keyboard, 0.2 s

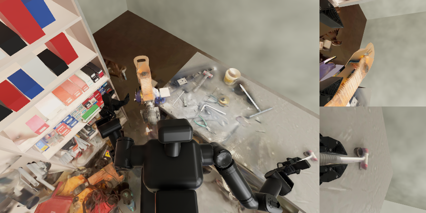R 947 1191 187, 86 41 30, 33 0 -94, 20. L -276 998 638, 29 28 92, 96 -1 -29, 103. Camera 1218, -1 89 46, 100 1 0

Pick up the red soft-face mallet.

R> a4 f1 s4 x20
